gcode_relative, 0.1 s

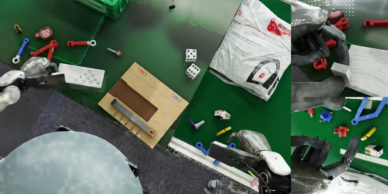R 365 -287 144, -26 17 -95, 90 40 -17, 43, tips 95 93 104, 39 151 136, 15 103 70, -4 109 76, -20 104 68. L 328 387 55, 13 -40 -91, -95 -31 0, 9, tips 90 -113 94, 40 -129 128, 15 -102 70, -3 -112 70, -17 -107 70. Camera 141 -94 1157, 24 13 -96, 47 -88 0

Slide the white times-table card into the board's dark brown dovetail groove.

T1 G91 G1 X0.0 Y0.0 Z0.0 A0.0 B0.0 C0.0 S41.2
T2 G91 G1 X11.3 Y-3.9 Z0.8 A0.4 B0.3 C-3.9 S0.0
